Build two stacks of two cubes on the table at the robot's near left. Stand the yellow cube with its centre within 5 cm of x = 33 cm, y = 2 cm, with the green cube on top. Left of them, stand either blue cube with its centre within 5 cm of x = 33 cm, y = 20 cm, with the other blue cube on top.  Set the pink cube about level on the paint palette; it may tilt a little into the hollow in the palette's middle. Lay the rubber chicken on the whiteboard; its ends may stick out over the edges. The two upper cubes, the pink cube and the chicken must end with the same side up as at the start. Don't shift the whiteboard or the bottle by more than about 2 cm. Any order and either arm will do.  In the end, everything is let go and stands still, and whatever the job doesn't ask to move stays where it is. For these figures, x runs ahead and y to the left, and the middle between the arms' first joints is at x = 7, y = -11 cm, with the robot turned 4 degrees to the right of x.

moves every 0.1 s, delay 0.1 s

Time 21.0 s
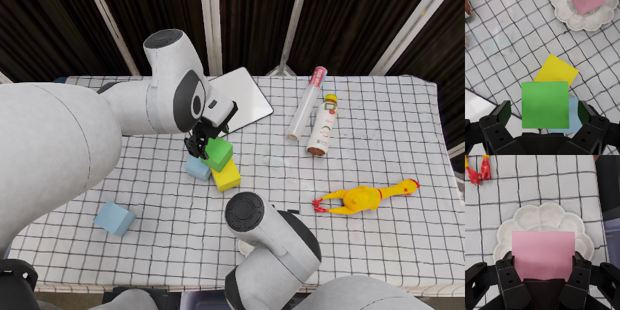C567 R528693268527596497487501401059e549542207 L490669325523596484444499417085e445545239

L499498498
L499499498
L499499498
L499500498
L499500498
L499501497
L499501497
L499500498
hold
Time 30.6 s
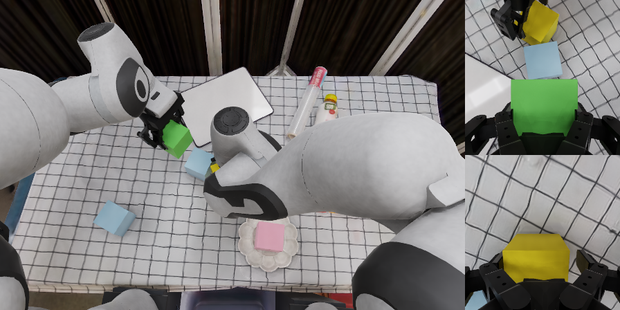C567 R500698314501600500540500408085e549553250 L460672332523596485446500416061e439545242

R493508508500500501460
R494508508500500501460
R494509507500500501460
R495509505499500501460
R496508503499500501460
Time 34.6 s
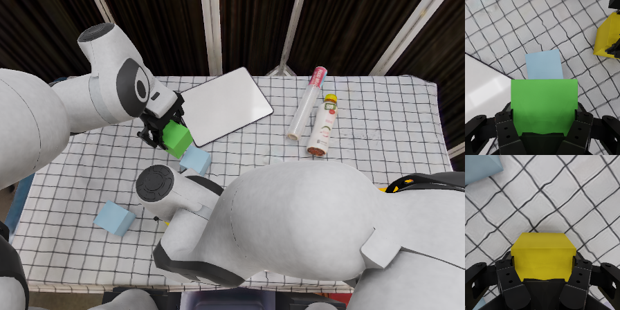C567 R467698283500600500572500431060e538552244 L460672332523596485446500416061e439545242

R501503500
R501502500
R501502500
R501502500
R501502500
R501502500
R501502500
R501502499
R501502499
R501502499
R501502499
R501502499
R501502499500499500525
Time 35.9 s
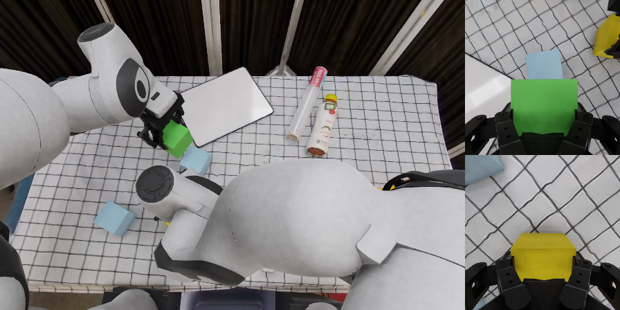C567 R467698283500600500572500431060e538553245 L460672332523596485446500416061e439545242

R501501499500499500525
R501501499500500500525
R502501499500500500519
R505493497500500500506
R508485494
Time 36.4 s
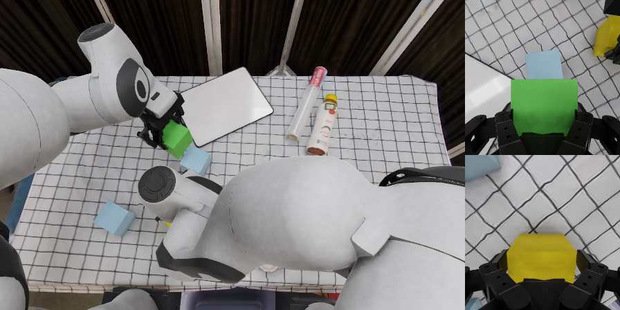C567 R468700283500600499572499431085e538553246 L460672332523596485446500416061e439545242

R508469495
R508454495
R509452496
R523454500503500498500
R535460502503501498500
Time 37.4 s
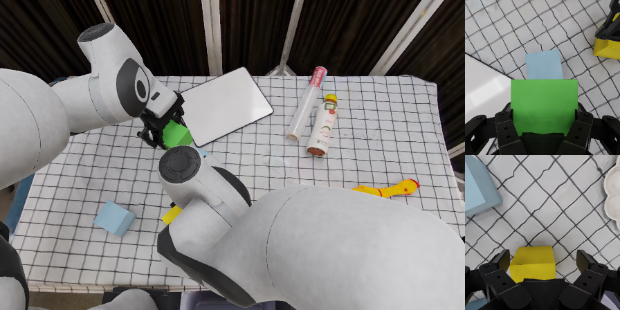C567 R479687288498600499568501427085e545546232 L460672332523596485446500416061e439545242

R548483504501504498500
R550484502501504498500 L500500494
R552484501501505499500 L501500489
R555484501501505499500 L501499485500501500490
R545485499501503499500 L501498486
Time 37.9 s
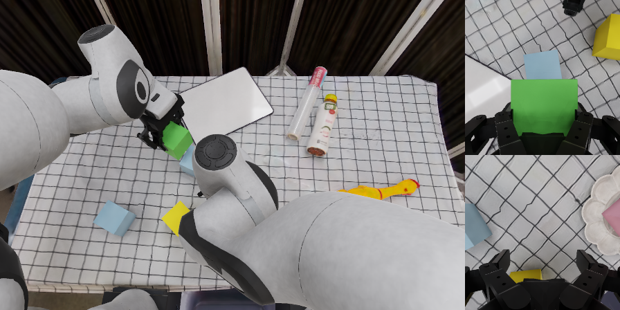C567 R495685293499600499562500422085e548544226 L460673331523596485445500416061e439545241

R546485499501504499500 L502497478500503500490
R546485498501504499500 L503496470501504500490
R551486498501505499500 L503496461501505500490
R543486497501503500500 L502496467501504501490
R544486496501504500500 L502496463501505501490
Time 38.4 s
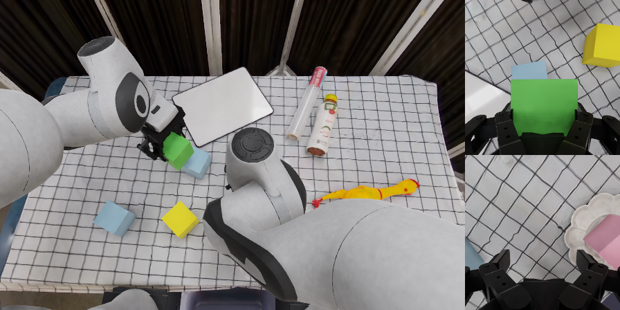C567 R510684296500600500557500418085e551543221 L461673322523596483443499418061e438544236

R545487496501504500500 L501497460501505501490
R550487497501505500500 L501498455501506501490
R541487496501504500500 L500498463502505501490
R542487495501504501500 L500498461502505501490
R543488495501504501500 L500498460502506501490
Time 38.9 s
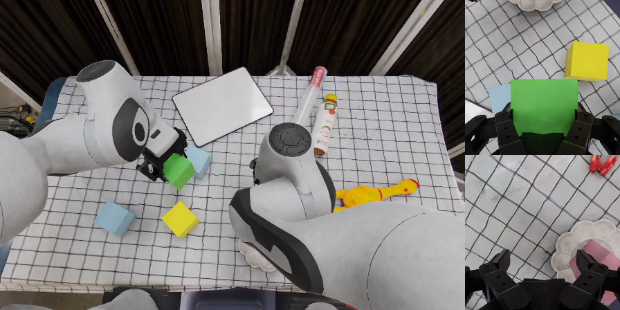C567 R525684298500600500552499415085e553542218 L463673308523595482440499420061e436542225

R548488495501504501500 L501499455502506502490
R539488494501503501500 L500498464502505502490
R540489494501504500500 L500500464502505502490
R541489494501504500500 L500502463502505501490
R546489494501504500500 L500504459502506501490
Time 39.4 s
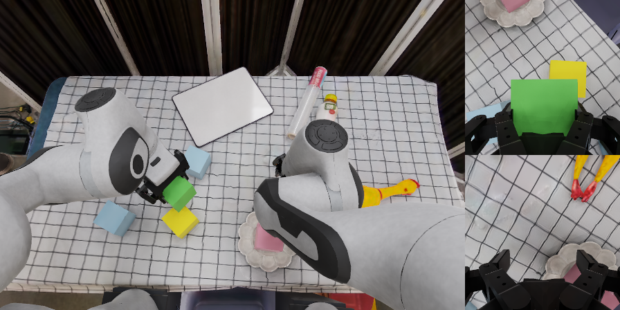C567 R540684299500600499546499411085e556542217 L465674293522595480435499424061e433541213

R539489494 L500503467502505501490
R541489493501503500500 L499505474503504501490
R543490493501503499500 L499506482503503501490
R548490493501504499500 L500508485502503501490
R538490492 L500507489
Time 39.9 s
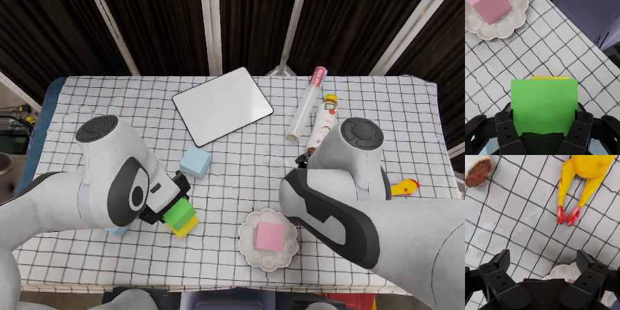C567 R555684300500600499540499408085e558542217 L465677282521596480432499427061e431542205

R539491492501502500500 L501507494
R540492492501502500500 L501508499
R545493492501503500500 L501509501
R537493492 L502508502
R537495493501502500500 L502506502
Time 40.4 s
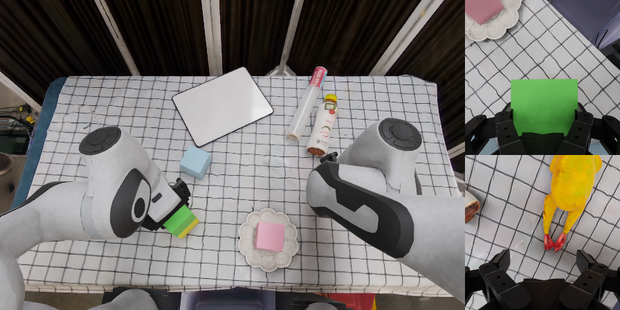C567 R571684300500600499534499406085e560542217 L464680279519596481431500428061e431542204

R538496494501503500500 L503505503
R541498495501503500500 L503504503
R535498496 L503503503
R532501497501502500500 L503503503
R527502499 L503503503
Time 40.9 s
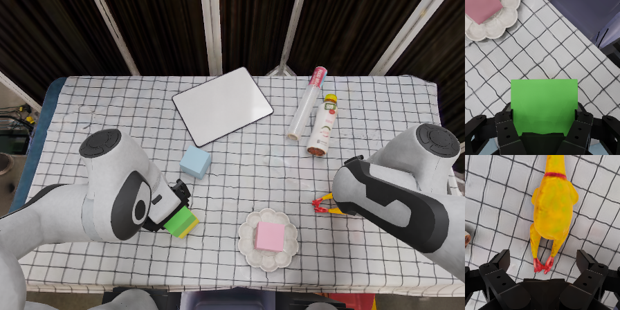C567 R585684298500600500528500404085e563542217 L464681279520596481431500428061e431542204

R524503500500501500500 L502502503
R522503501 L502501504
R519502501 L502499503
R516501502500499500500 L501499503e506500500
R513501501 L501498502
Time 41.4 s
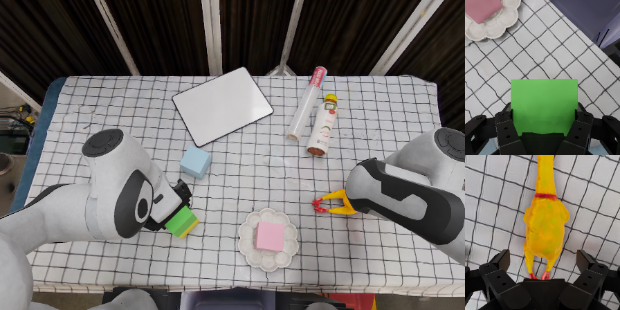C567 R593685297500600500525500403085e565542219 L465682280520596481431500428061e432542206

R511501501500499500500 L499499501
R510502501 L496499501
R510503501500499501500 L495499500
R510502501 L496499500
R507501501 L498499499
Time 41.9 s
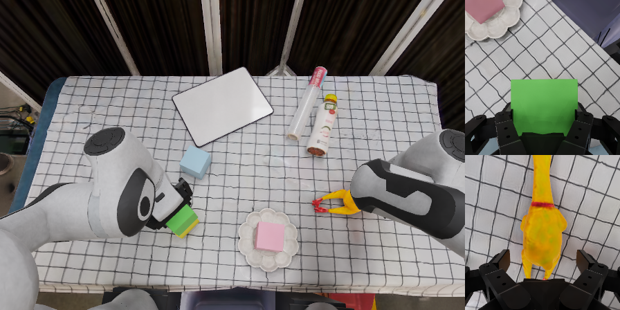C567 R596687297501600500524500403085e566542222 L465682280520596481430500428061e433542207

R505499502 L500499498
R503498502 L501499498
R502497502
R502496502
R502496502
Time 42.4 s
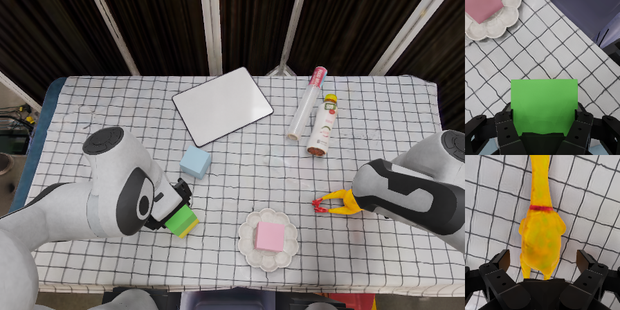C567 R597688297500600499524499403085e567543223 L465682280520596480430499428061e433542207

R501496502
R500497501
R498498500
R497499500
R496499499
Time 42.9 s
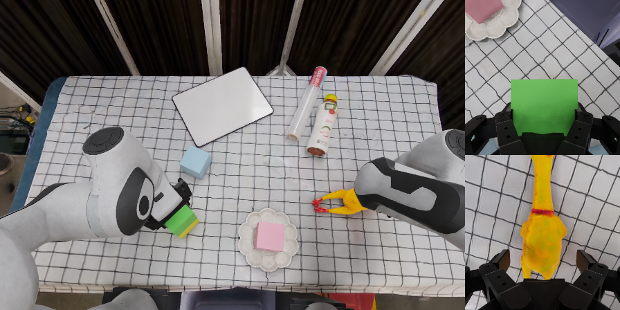C567 R599687297500600500525500403085e567543223 L465682280520596480430499428061e433542207

R497499499
R497499499
R498499499
hold
hold
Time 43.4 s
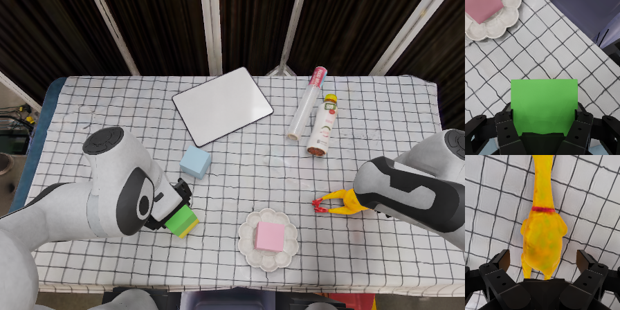C567 R598688297500600500525500403085e567543223 L465682280520596480430499428061e433542207

hold
hold
L500499500501499500524
L500499500501499500524
L500499500501500500524
L500499499500500500518
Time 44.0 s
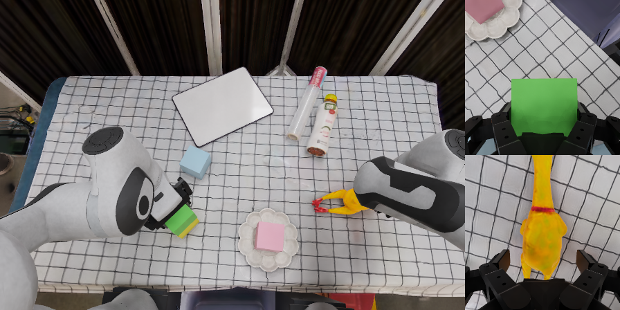C567 R598688297500600500525500403085e567543223 L465681280520596481431500428073e433542206

L498492499500500500506
L496484499
L495469501
L494457503
L489459517501497502500
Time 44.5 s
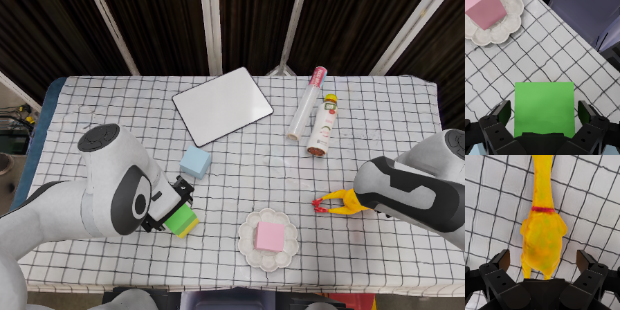C567 R598688297500600500525500403085e567543223 L466677279522595479430500428085e432543202

L484467530502494503500
L485483542501492503500
L487497548499491503500
L490506548497491504500
L495516552496491504500
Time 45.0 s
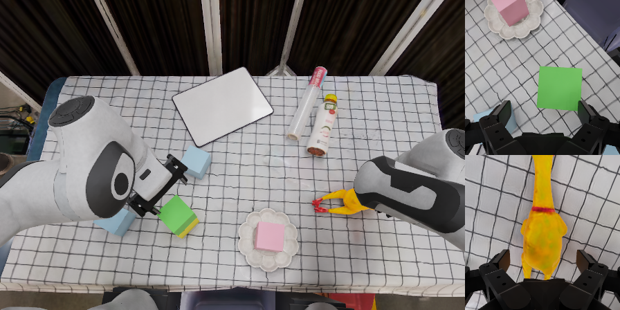C567 R598687298500600500525500403085e567543223 L464664289525596485437505422085e432544197

L499522555497491504500
L502526558497490503500
L502524547497492503500
L507527545497492502500
L512529544497491501500
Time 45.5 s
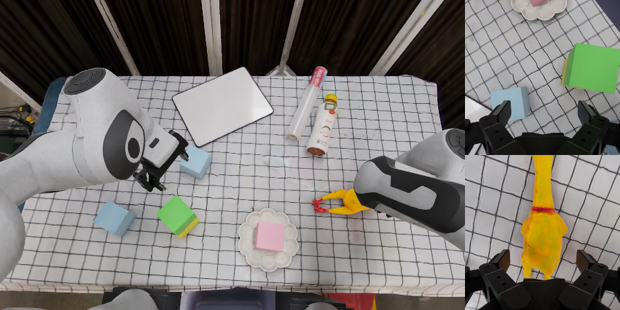C567 R598687298500600500525500403085e567543223 L465667305524596487446502416085e435541214

L516530546498491501500
L516529540498492501500
L516531534498494501500
L516532528498495501500
L514532523499496502500
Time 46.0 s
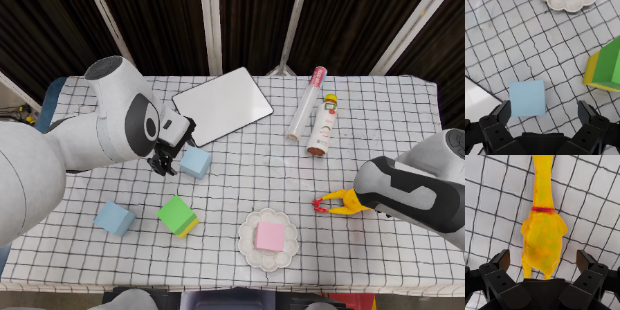C567 R598687297500600500525500403085e567543223 L469674317526596488454501411085e439542230

L513530520499496502500
L511527518499497501500
L509523515
L506521513
L504521511
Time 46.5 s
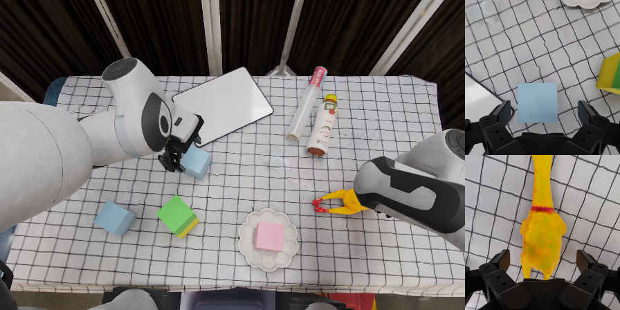C567 R598687297500600500525500403085e567543223 L472679321526596488457501410085e441544238

L504522510
L504523509
L504523508
L503520508
L503518508
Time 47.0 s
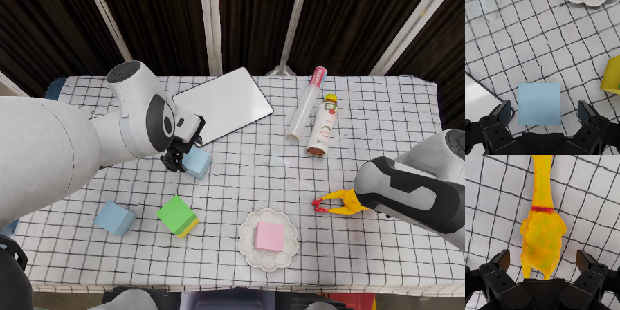C567 R598687297500600500525500403085e567543223 L473682322526596488458500409085e442545241

L502515508
L502514508
L502513508
L502513507
L502513506
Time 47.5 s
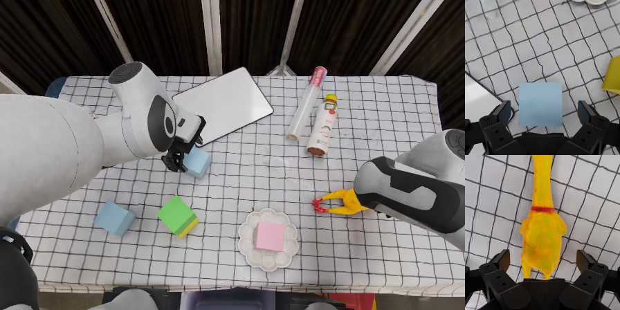C567 R598687297500600500525500403085e567543223 L473684322526596488459500409085e442546242

L501510504
L500506503
L499501502
L499498501
L499496499
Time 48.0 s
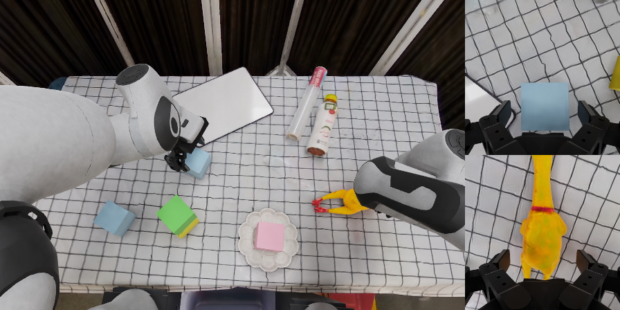C567 R598687297500600500525500403085e567542222 L474687324525596488458500409085e443547246

L499496498
L499497498
L499497497
L500497497
L500497497
L500497497
L499497497
L499498497
L499499496
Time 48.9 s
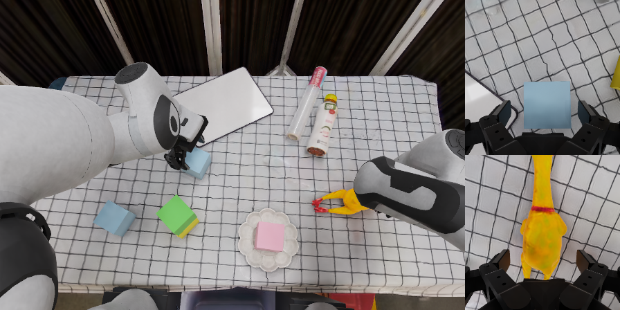C567 R598687297500600500525500403085e567542222 L474687325525596489458500409085e443547246

L499500495
L499501496
L499501497
hold
hold
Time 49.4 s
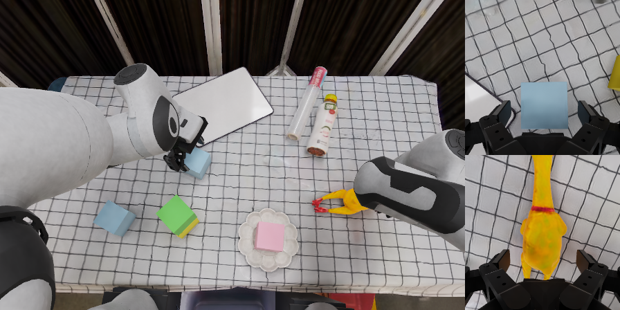C567 R598687297500600500525500403085e567543223 L473687323525596488458500409085e443547246

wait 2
R501508504 L501509502500499500500
R501516508 L501518502500498500500
R501527507 L501529502
R501538506 L501540504
R500546505 L501545505
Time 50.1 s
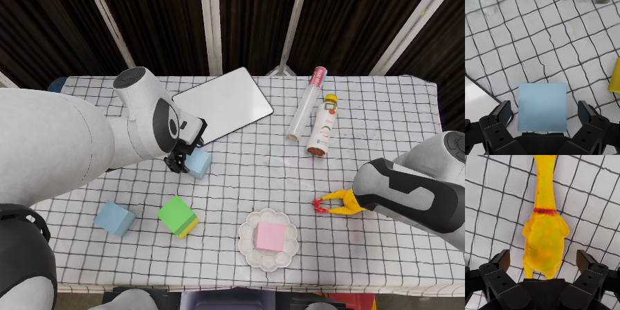C567 R598689298501600502525502403085e567543224 L473689323527596488459500409085e444547247

R500551504 L502546505
R500549504 L503534506
R500546505 L503521508
R501533507 L504511510
R502521508 L505506511
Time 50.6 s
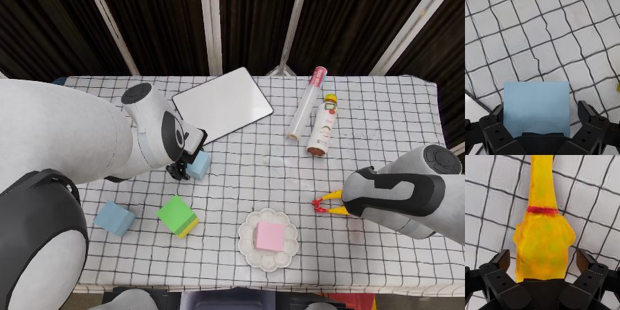C567 R597701297501600501524501403085e571546236 L473699321525596487459499409085e446551254

R503512509 L505505511502500500460
R503508509 L505505511501500500460
R503507508499499501460 L504506509501500500460
R502508506499499501460 L503506507500500500460
R502508506499499501460 L501507504500500500460
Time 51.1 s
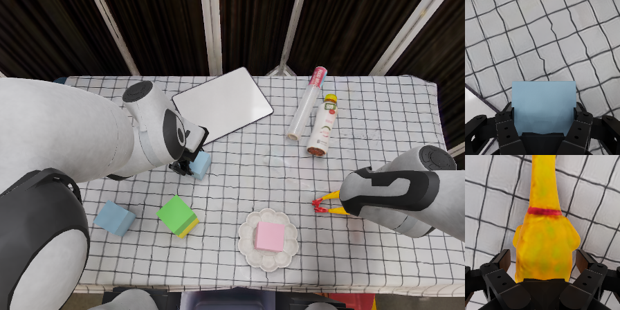C567 R598703298501600501524501403076e573548239 L474699323526596489459500409060e446551254

R502508506499499501460 L500506502500500501460
R502508505499499501460 L498497499500500501460
R502507505499499501460 L498488497
R500497501499499501460 L495476495
R499487497 L493465493
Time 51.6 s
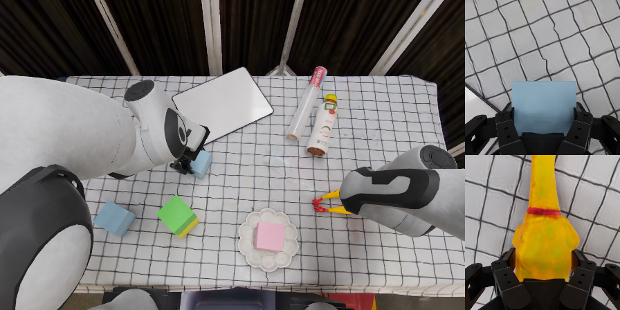C567 R598703298500600501524501403067e572548239 L474699324526596489459501409060e446551254

R499465496 L480455482
R499445496 L466448472
R496439498 L456452462
R492441499 L450459455499500502490
R488450498 L450466451
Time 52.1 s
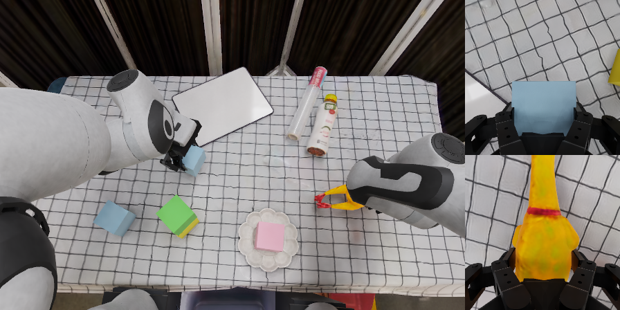C567 R598694300498600500525500403066e570545233 L468688322527596489459501409060e442547245

R489467495 L463476458
R480474500500499498490 L464480459
R472476506 L464482459
R465474512499499498490 L459482456499503501490
R472476510 L465483462
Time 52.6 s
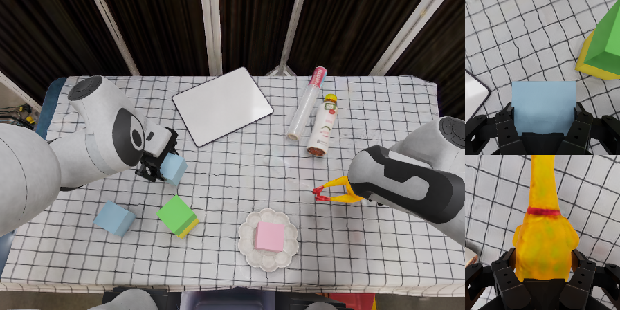C567 R592684304498600501528501404066e565543223 L456682312526596489459501409060e437543232

R472477512499499498490 L465483461
R472478513500499498490 L464484460
R468479516 L461485456
R473481512500500498490 L467487460
R471483513499500498490 L466488459
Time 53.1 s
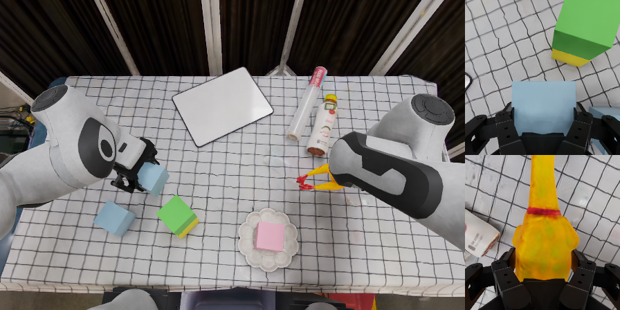C567 R580679312499600501532501405066e563542223 L444679304526596488458500409060e434542222

R470485515499500499490 L466489458
R467486519499500499490 L463489455500503501490
R473489516 L469491460
R472493518499500499490 L470492460
R471495520 L469495459
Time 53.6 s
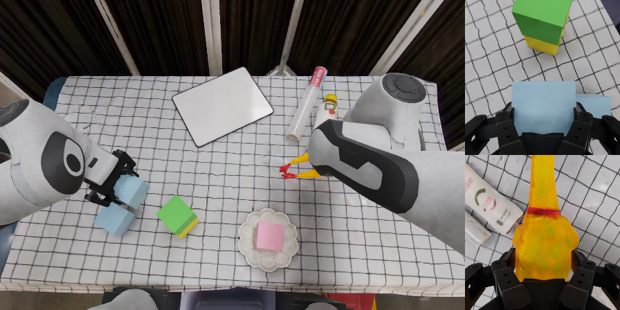C567 R567674319499600502536502407066e561543224 L432677295526596488458500409060e432542212

R468496523498500499490 L467497457
R474497519 L473497461
R473497521498500498490 L479500465
R473497522498500498490 L485503470
R470497525498499498490 L487506471
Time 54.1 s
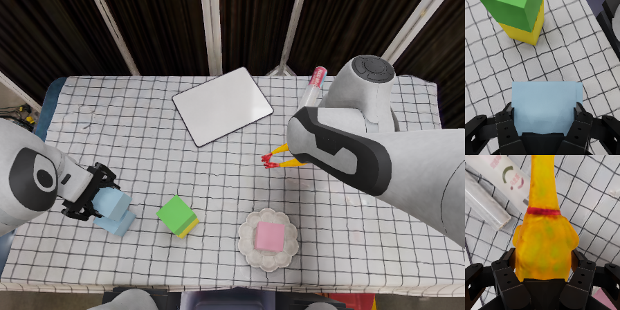C567 R554673328498600501538502408066e560544230 L421677287526596488458500409060e432542205

R477497520499500497490 L490505475
R476498522499500497490 L494507479
R476498523499499496490 L497509483
R473498526499499496490 L498511485501502502490
R479498522499499496490 L499511486
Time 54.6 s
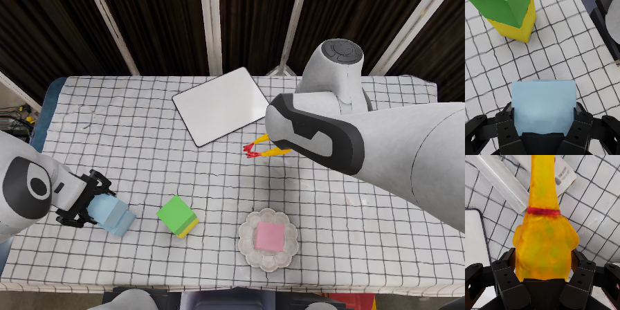C567 R541673336496600501542503409066e559546238 L419679283526596488457501409060e432542205

R478499523499499496490 L499509486
R477499524499499495490 L499507487
R474499527499499495490 L499505488
R479498523499500496490 L499504488
R478499525499500496490 L499504488
